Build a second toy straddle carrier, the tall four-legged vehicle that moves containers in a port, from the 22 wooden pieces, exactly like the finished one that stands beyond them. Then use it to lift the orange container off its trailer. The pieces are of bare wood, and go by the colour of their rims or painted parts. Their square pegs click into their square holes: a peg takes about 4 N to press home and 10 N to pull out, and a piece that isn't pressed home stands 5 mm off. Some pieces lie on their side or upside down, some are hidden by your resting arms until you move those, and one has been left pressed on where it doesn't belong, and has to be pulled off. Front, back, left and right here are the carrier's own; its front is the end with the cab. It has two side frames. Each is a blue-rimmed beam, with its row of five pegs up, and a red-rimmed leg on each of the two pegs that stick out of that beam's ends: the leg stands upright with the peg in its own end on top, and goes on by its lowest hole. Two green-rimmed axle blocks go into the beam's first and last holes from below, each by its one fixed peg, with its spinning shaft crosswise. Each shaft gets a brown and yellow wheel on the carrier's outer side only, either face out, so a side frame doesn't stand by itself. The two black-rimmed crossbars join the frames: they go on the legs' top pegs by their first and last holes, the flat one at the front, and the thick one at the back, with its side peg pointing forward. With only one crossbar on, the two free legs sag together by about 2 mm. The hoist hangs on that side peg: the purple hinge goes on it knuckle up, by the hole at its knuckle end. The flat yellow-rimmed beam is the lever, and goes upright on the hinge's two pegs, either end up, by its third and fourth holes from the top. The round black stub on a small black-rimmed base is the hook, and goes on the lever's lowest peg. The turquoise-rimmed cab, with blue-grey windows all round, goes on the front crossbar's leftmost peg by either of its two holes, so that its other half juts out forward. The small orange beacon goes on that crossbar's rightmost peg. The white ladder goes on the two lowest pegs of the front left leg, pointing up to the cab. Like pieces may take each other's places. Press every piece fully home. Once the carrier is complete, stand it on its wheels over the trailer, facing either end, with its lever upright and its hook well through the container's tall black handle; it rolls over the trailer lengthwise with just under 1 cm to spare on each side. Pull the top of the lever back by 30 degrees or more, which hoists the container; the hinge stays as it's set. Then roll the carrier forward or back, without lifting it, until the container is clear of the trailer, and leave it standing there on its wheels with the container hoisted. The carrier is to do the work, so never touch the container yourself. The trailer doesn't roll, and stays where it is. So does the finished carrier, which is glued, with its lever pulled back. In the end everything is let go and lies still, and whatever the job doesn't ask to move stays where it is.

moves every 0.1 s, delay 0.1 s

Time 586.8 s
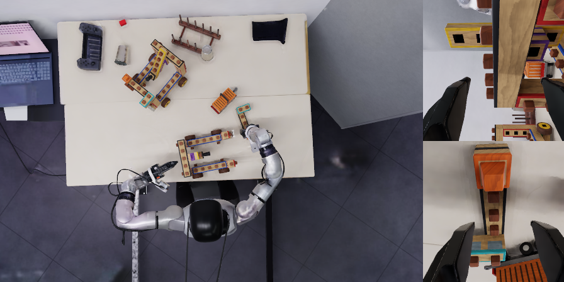C587 R538864283489596524407498464051e557805236 L461829245588500547500600500062e415799191

R506508502
R507503501
R506502500
R506502500
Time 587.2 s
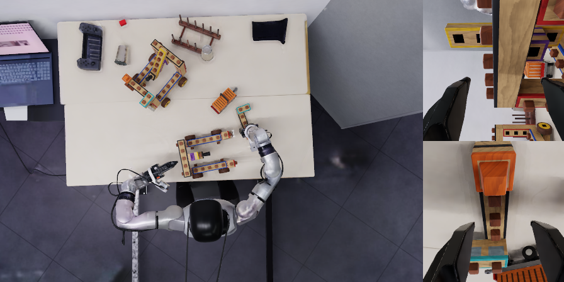C587 R538865284489596524407498464051e557807237 L461829245588500547500600500062e415799191

R505502500
R504501500
R502500500
hold
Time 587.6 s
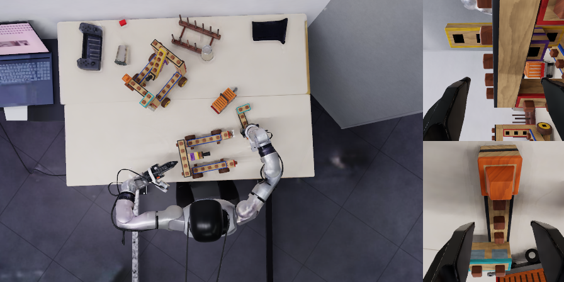C587 R540865283491597524407500464051e557807237 L461829245588500547500600500062e415799191

hold
R500503502
R499506503
R499513505
R499519506501500499500
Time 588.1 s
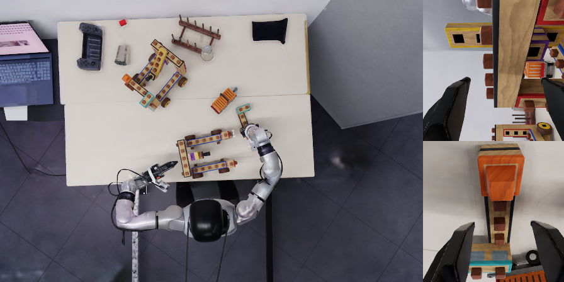C587 R539868285491597524407500464051e555808238 L461829245588500547500600500062e415799191

R501522506
R501521505
R502516504
R502512502
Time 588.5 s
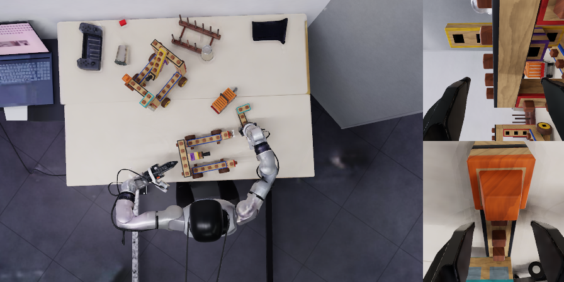C587 R538874286491596525407501464051e553811239 L461829245588500547500600500062e415799191

R503507501500501500460
R502504500499501500460
R501502499499500500463
R501502498499500499470
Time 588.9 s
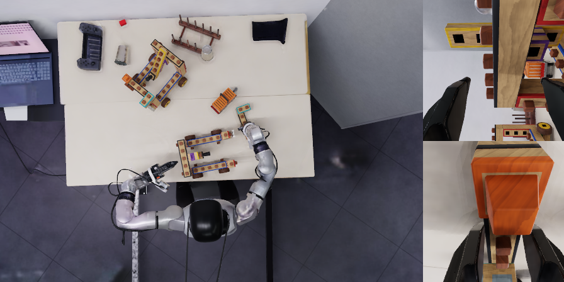C587 R538875287491596525406501465031e552812239 L461829245588500547500600500062e415799191

R501502498500500499470
R501502498499500499470
R501502498
R502502498
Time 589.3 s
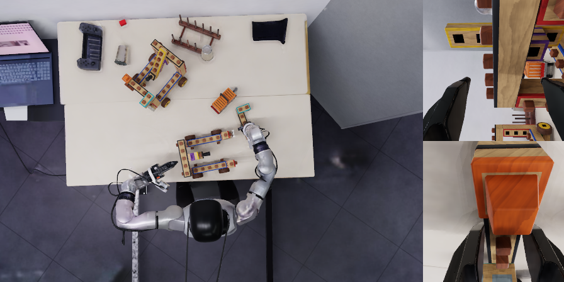C587 R538875287491596525407501464031e552812239 L461829245588500547500600500062e415799191

R500502498
R500502499
hold
R500502499
hold
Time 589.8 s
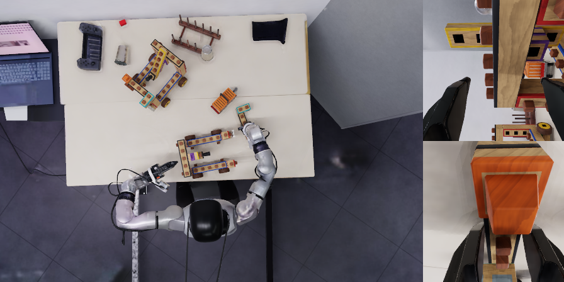C587 R538875287492596525407501465031e552812239 L461829245588500547500600500062e415799191

hold
hold
R501501499
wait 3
R500494499 L496496499492500499500
R500487499 L492491498485499498500
R502472496 L488483497475498496500
R503458496502501502490 L488477496468498495500
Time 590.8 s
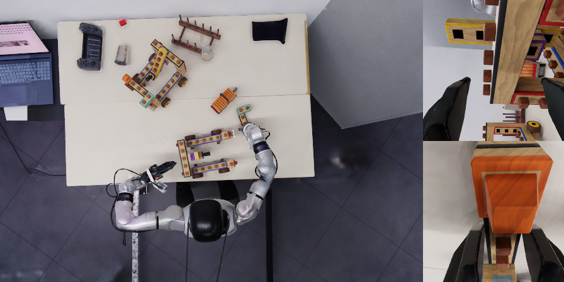C587 R540873285494597522406502465031e554809238 L458828244588508548500599484062e416797190

R506442490503501503490 L493474497464498494500
R508434483503501503490 L498471498465498492500
R502430475503501503490 L503469501466498491500
R493431470503501504490 L506470504466497491500
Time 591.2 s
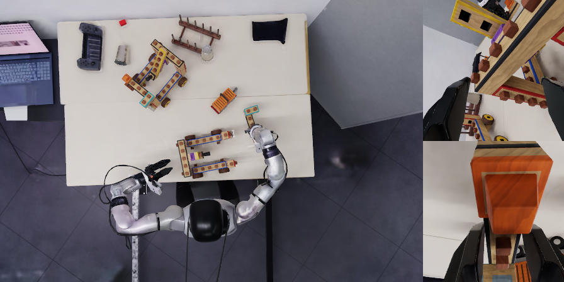C587 R547849279497596526405505470031e562797231 L455821243586529542505577436062e417792187

R478435465502501505490 L512471506465497491500
R468439462502502505490 L515474506464497491500
R456452457500503505490 L520479506463498492500
R449464455498505505490 L524481507462498493500
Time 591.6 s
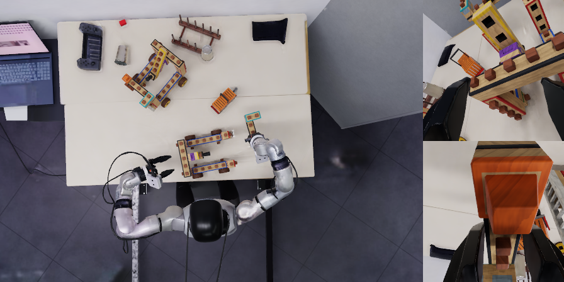C587 R537827267495594533404505472031e565786225 L460814245588537530513542410062e418792188

R441482457497505504490 L527483507465499494500
R436492461497506503490 L527485507469499495500
R446502471498505502490 L520488505477498498500
R458505479499505502490 L512492505484497501500
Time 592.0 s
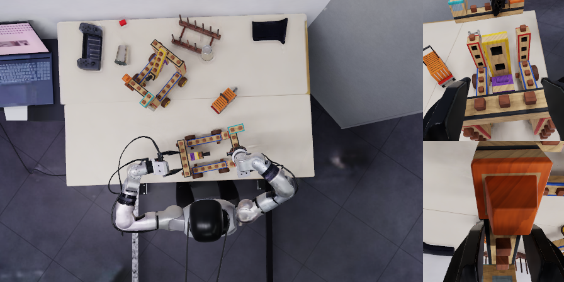C587 R518824256495595531403503474031e563781223 L470810247591539516514510401062e416797193

R479507490501504502490 L503498504491497502500
R489506496501503502490 L500500502495498501500
R496502501501501502490 L498500501
R498499502e499496497 L500498501
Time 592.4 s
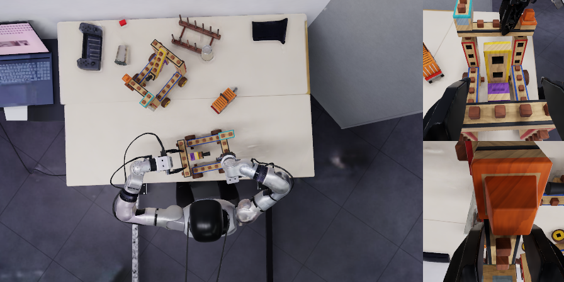C587 R513828252496595530403503477031e559779226 L470810248589542515516501401062e415801198

R498498502e499495497 L500497501
R498497502 L500497501
R498498502 L500498501
R497496502
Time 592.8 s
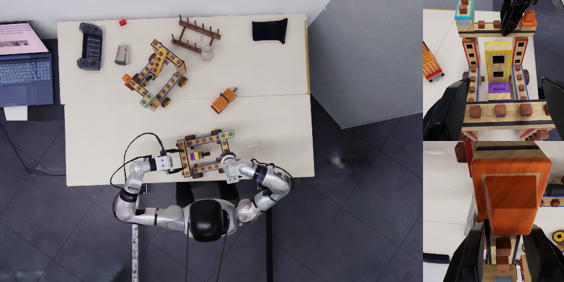C587 R514828252496595530403503478031e559778225 L470810248589542516517501401062e415801198

R498496502
R498498501
R498499501
R499499501
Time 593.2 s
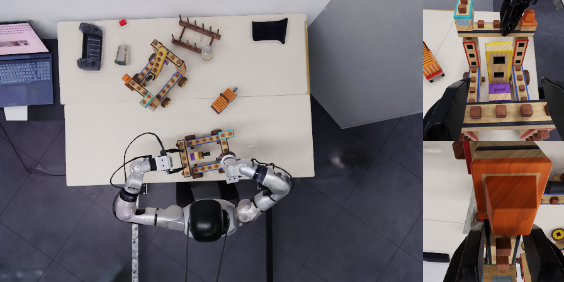C587 R513827253495595531403502478031e559778225 L470810248589542516517502401062e415801198

hold
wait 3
R504500501
R507500502500501501490
R509502502
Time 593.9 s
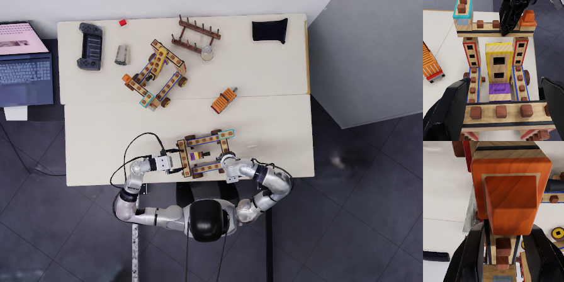C587 R514827253494595532403501478031e560779225 L470810248589542516517502401062e415801198

R510504502
R508506501
R505506500
R503505499
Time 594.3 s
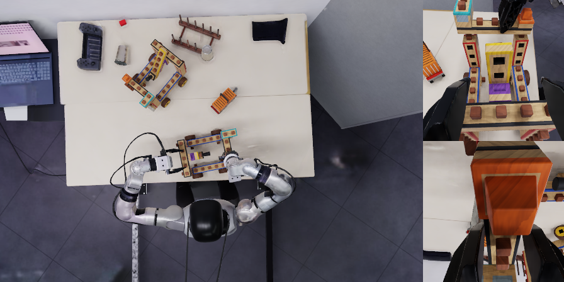C587 R516827254494594532402501478031e561779224 L470810248589542516517502401062e415801198

R502504499
R502503499
R502503499
R502503499
R502502499
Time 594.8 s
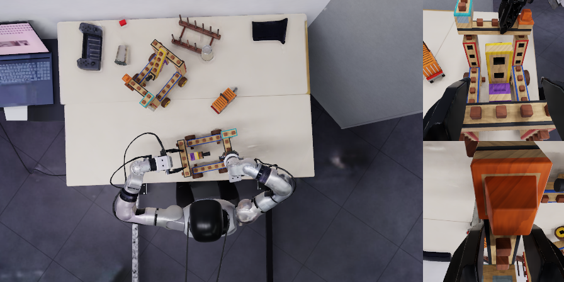C587 R516828254494595532402501478031e561780224 L470810248589542516517502401062e415801198

hold
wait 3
R501500499
R501500499
R501501499
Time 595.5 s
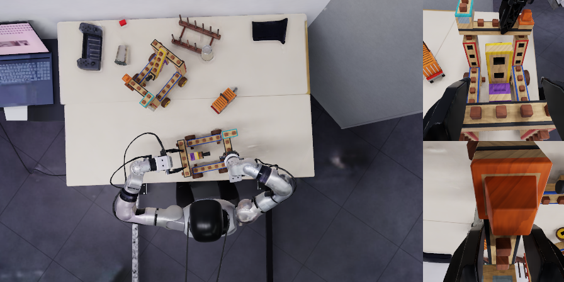C587 R517828254494595531402501479031e562780224 L470810248589542516517502401062e415801198

R501502499
R501503500
R500502500
R500502500
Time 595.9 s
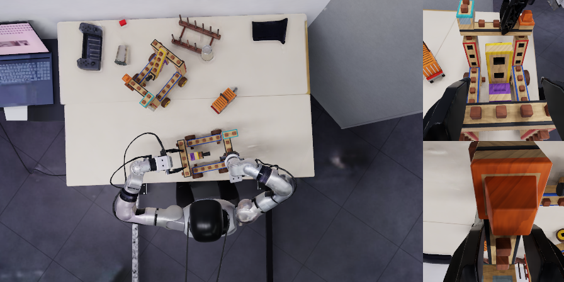C587 R517829253494595531402501478031e562780224 L470810248589542516517502401062e415801198

R500502500
R500502501
R500503500
R500505500
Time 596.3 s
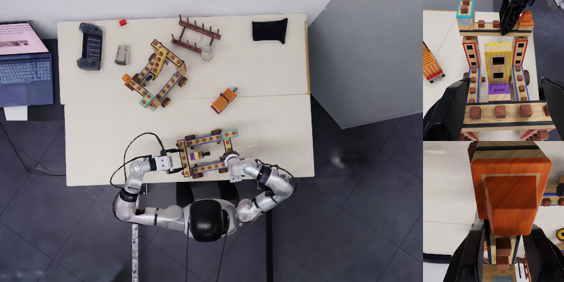C587 R517829254494595532402501479031e562780224 L470810248589542516517502401062e415801198

R500506499
R500505499
R500504498
R501504498
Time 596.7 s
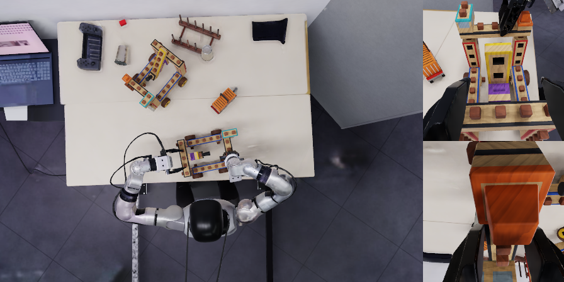C587 R517830254494594532402501479031e562780224 L470810248589542516517502401062e415801198

R500503498
R500503498
R501502498
R501502499
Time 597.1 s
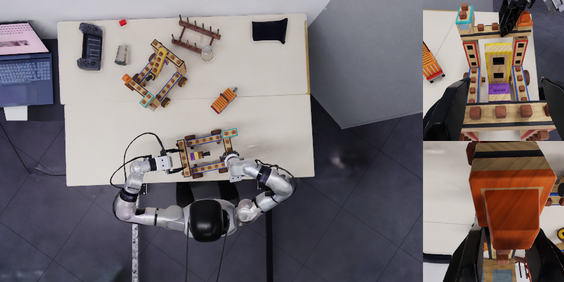C587 R517830254494595532402501479031e562780224 L470810248589542516517502401062e415801198

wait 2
R501498499
R500494499
R500491500
R499489500
R499490501
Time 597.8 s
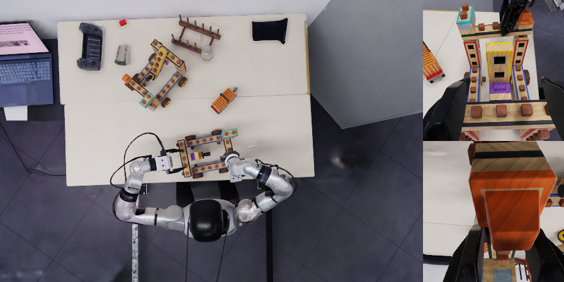C587 R517830253495595530402501479031e562780224 L470810248589542516517502401062e415801198

R498492502
R497493502
R497494502
R497495503
R497495503
R497495502
R498495502
R498495502
